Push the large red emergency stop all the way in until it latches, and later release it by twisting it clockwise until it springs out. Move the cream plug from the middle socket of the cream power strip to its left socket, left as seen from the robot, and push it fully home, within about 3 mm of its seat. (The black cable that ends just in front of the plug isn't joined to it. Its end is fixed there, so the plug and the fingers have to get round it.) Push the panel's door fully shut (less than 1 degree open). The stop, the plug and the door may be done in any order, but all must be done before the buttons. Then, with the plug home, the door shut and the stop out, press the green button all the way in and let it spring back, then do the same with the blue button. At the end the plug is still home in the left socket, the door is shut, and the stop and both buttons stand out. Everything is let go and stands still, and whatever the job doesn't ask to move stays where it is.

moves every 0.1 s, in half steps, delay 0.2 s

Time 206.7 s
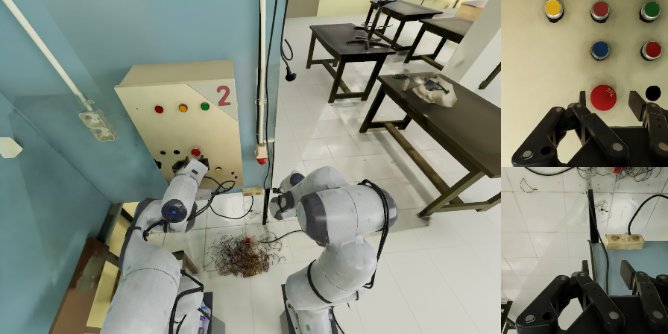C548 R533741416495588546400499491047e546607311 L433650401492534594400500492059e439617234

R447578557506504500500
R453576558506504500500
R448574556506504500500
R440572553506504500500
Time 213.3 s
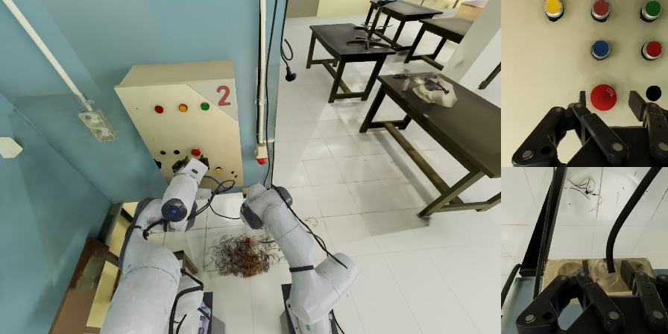C548 R490814459495583555400500492047e508682357 L432650401492534594400500492059e439617235

hold
hold
hold
hold
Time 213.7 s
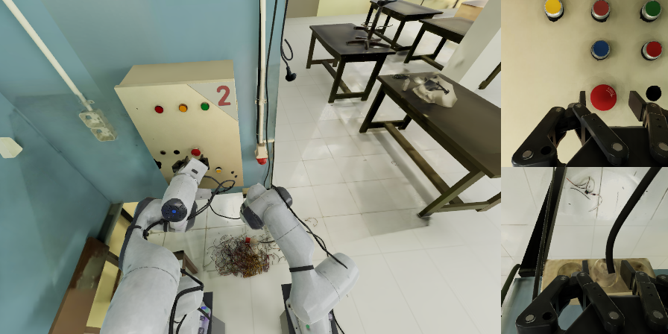C548 R490815459495583555400500492047e508682357 L432650401492534594400500492059e439617235

hold
R500498500500500500460
R500498500500500500460
R500498500500500500460
R500498500501500499468
R500498500501500499468
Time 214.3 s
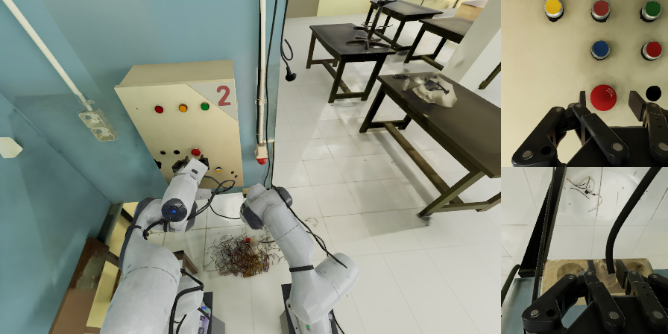C548 R490815459495583555400500492032e508683357 L432650401492534594400500492059e439617235

R500498500501500499468
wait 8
R502500496501498499490
R503504492503494500490
R505508485504492499490
R508512479506488500490
R511516474504484499490
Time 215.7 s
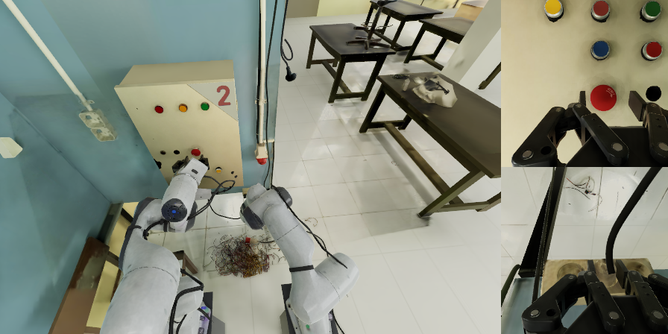C548 R490815459495583556400500492032e508683357 L432650401492534594400500492059e439617235

R515522467504482499490
R516524461501484499490
R517528457499484499490
R517532451497486497490
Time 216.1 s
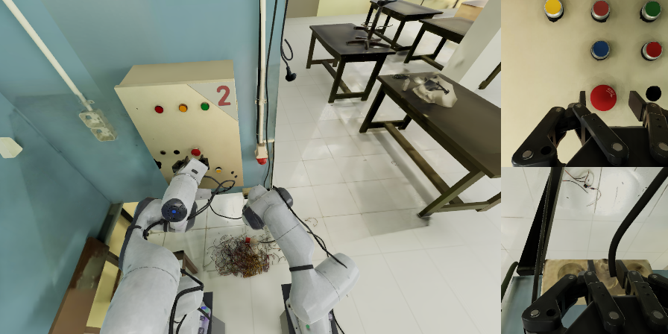C548 R490815459492580560401500487032e509685357 L432650401492534594400500492059e439617235

R519536447494488497490
R516540444493490498490
R518546440492490497490
R516550438489490497490
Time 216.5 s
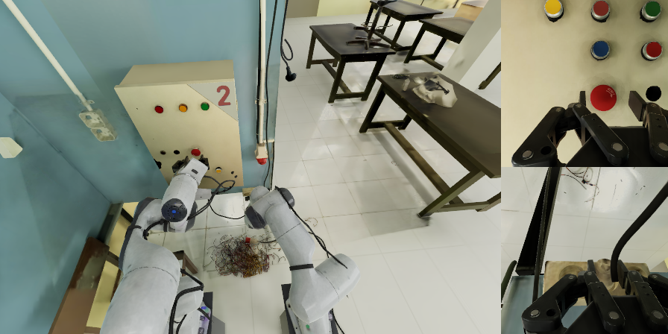C548 R491816458489577562402500483032e511686358 L432650401492534594400500492059e439617235

R517554436489492497490
R515554437486492497490
R515556440483494497490
R511556441480496496490
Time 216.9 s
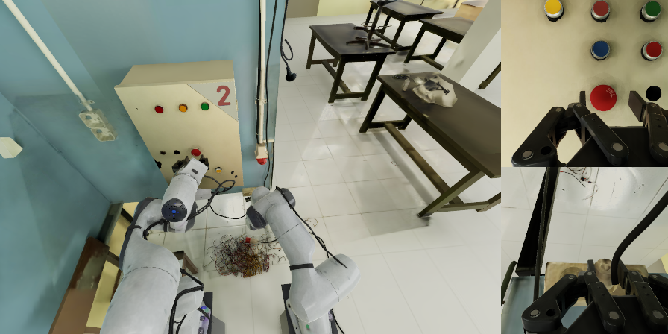C548 R491816457487576564402499481032e512687359 L432650401492534594400500492059e439617235

R509556439479496498490
R506556442480498499490
R503554445480498499490
R500552450479498501490
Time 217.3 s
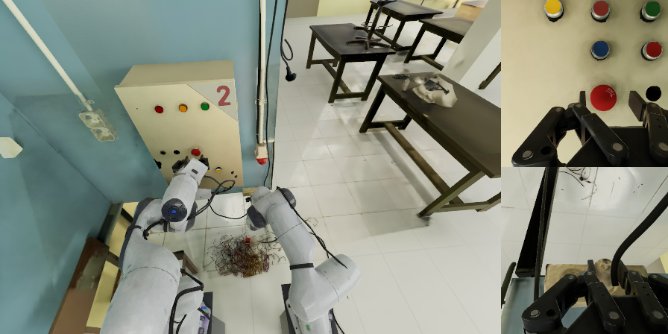C548 R491816456486576564402498481032e512687359 L432650401492534594400500492059e439617235

R497548456480498502490
R497548459480496502490
R493544463480496502490
R490542468482498501490
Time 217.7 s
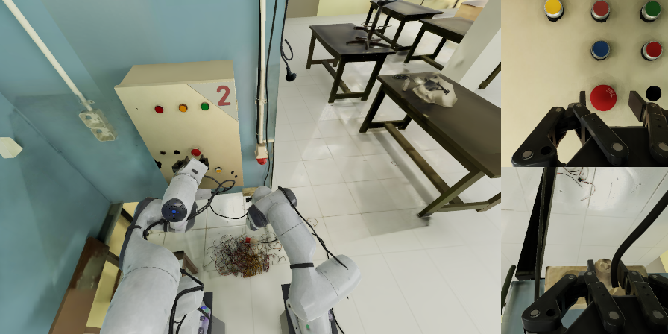C548 R491817456485576563402496482032e514687360 L432650401492534594400500492059e439617235

R487540474482498501490
R487538474482498501490
R487538474482498501490
R488538475484496501490
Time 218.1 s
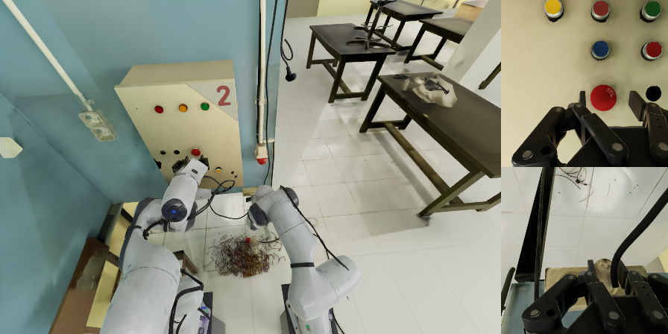C548 R491817456484577562402495482032e515687360 L432650401492534594400500492059e439617235

R488538475484496501490
R488538475486496499490
R488538475486496499490
R488538475486496499490
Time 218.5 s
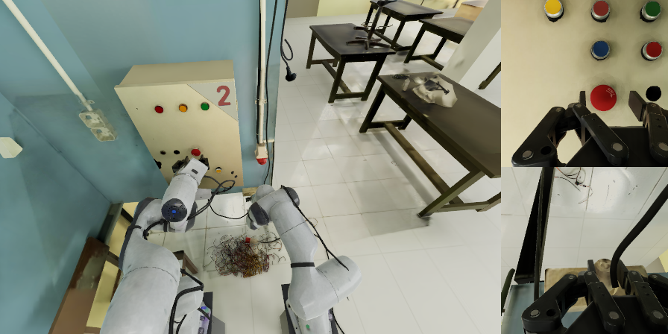C548 R491817456484577561402494482032e516686361 L432650401492534594400500492059e439617235

R488538475486496499490
R488538475486496499490
R491536476489496500490
R492536474492496500490
R495534474494496500490
R498534474497496500490
R500534473500496500490
R502532473503498500490
R504530475504498499490
R508528476504498499490
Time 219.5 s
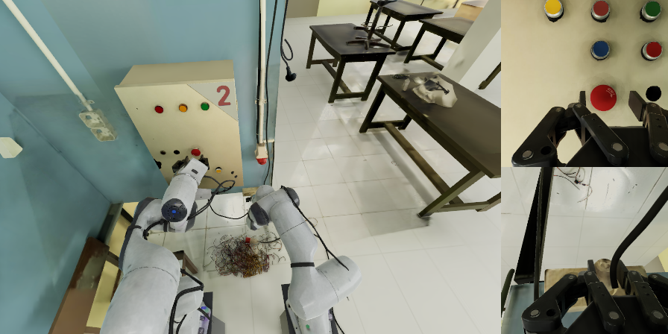C548 R491817456483576563402493482032e516687361 L432650401492534594400500492059e439617235

R508528479
R502512490
hold
hold
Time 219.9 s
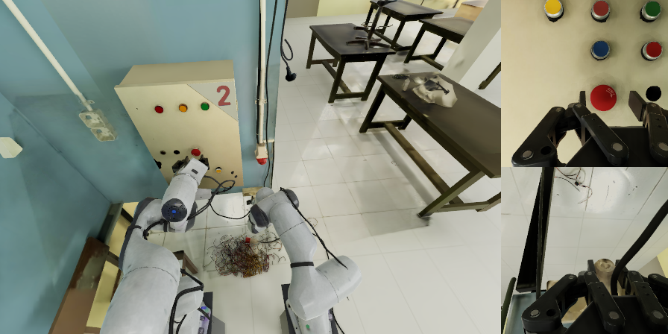C548 R492821453483576563402494481032e516690361 L432650401492534594400500492059e439617235

R501496499
R501496499
R501496499
R501498499
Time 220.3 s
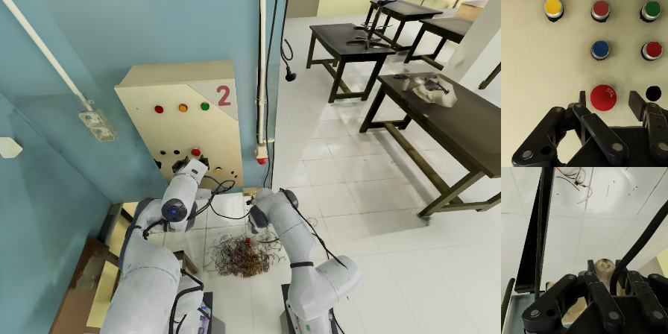C548 R491821453483575563402494481032e515691360 L432650401492534594400500492059e439617235

hold
hold
hold
hold
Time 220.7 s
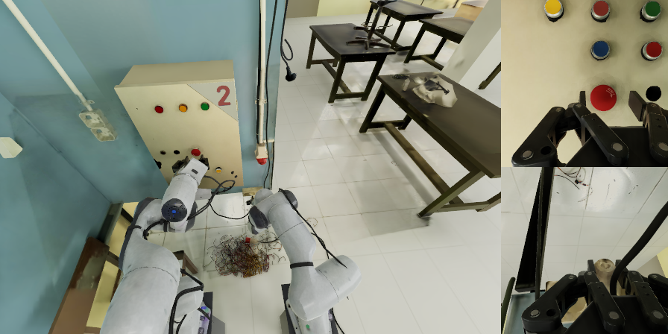C548 R491821453483575564402494481032e515691360 L432650401492534594400500492059e439617235

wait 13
R496502498496500501490
R489502500490500501490
R484504501486498502490
R482506501483496505490
R477506502481492506490
R479504503481490509490
R480500508483486511490
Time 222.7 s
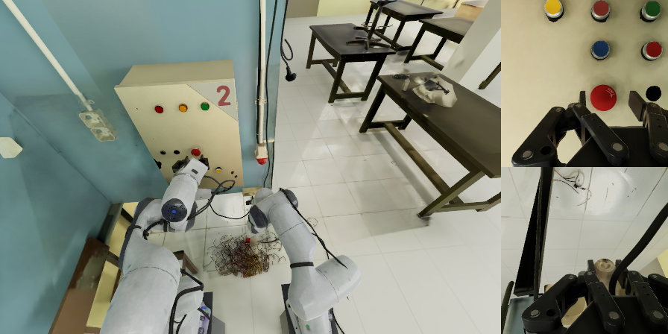C548 R491822452483577561402493481032e516690361 L432650401492534594400500492059e439617235

R481496512484484515490
R481492515488478517490
R482490516491476517490
R487488518496470520490
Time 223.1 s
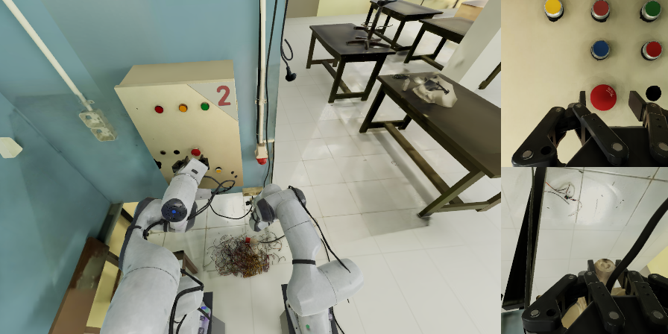C548 R488824451475581553404486476032e525689364 L432650401492534594400500492059e439617235

R486488521501466521490
R491488525505464520490
R497490532508466520490
R503490538511468517490
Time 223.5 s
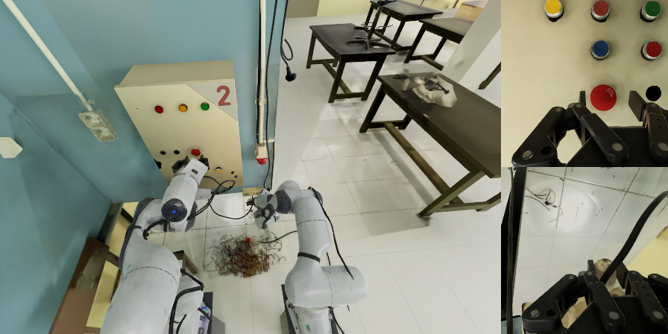C548 R486823448460581544410475464032e544691367 L432650401492534594400500492059e439617235

R504488543512470516490
R507486546514474515490
R508484544514476515490
R511486544512484510490
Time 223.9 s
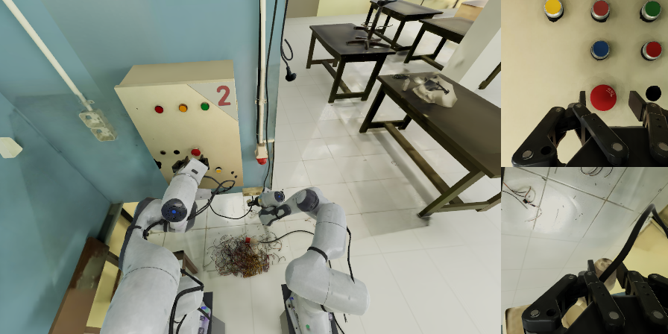C548 R484822447447577534421468448032e568701364 L432650401492534594400500492059e439617235

R513488543511492506490
R515490540508498503490
R517490539507500499490
R518488537507500499490
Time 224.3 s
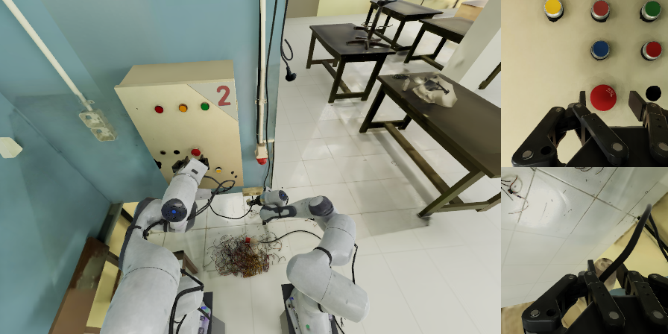C548 R483822447439573531427465441032e577711359 L432650401492534594400500492059e439617235

R518486537507500499490
R519490532
R516496520
R511502509
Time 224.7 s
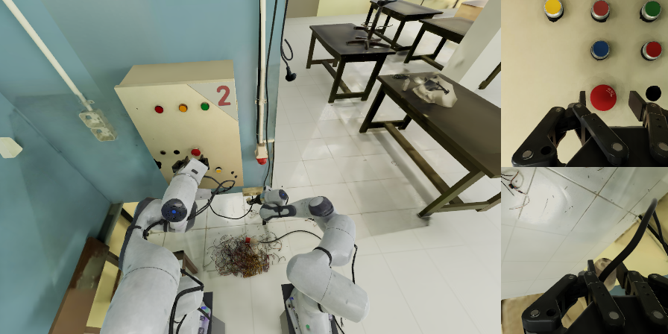C548 R483821450439573533428467440032e577712358 L432650401492534594400500492059e439617235

R506504500
R500502494
R497500494
R496500496
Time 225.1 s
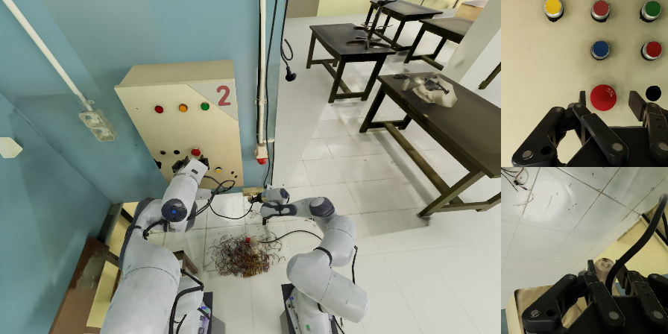C548 R486820453440572534427468440032e577713358 L432650401492534594400500492059e439617235

R497496497
R499496499
hold
hold
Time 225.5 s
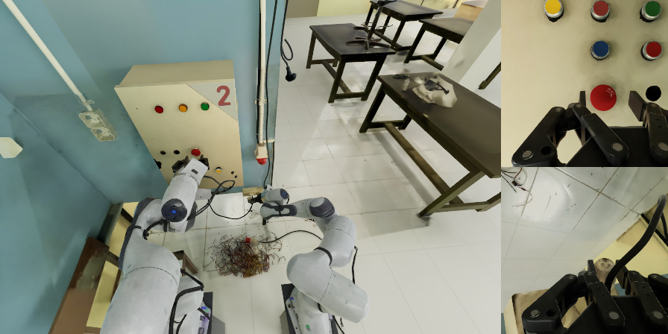C548 R485821452439572534427467440032e578713358 L432650401492534594400500492059e439617235

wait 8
R500494500
R500490500
R500486503
R500484503501496499490
R499484501e494468514
R500486500503494497490e492466515
R499486499506492495490
R500488500509488492490
